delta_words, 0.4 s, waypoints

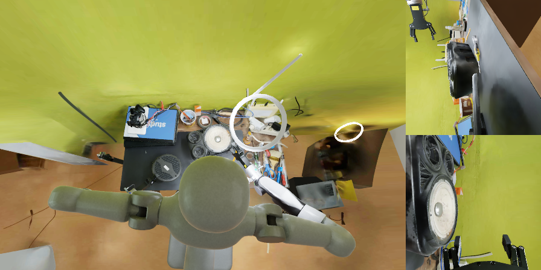R 181 1098 348, -55 15 82, -4 -99 15, 69. L -249 1230 215, 70 24 67, -17 97 -18, 11. Camera 1317, 1 93 36, 100 -1 0

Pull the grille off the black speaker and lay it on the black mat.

R right 0 tipaway 0 open 1 L down 20 near 3 ccw 1 tipleft 1 close 11
